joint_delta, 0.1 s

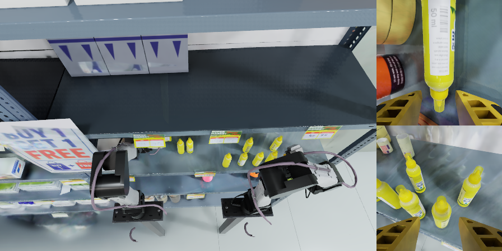R joints -81 85 46 -71 -58 -111, 166 -379 124, 81 30 -50, 34 -94 -2, 43. L joints 1 86 31 2 17 90, 333 193 30, 58 -27 -77, -80 -1 -60, 37. Camera -183 16 984, 52 -1 -85, -4 -100 -1

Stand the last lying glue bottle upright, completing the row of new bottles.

R500500500500500500501 L500500500501500500499
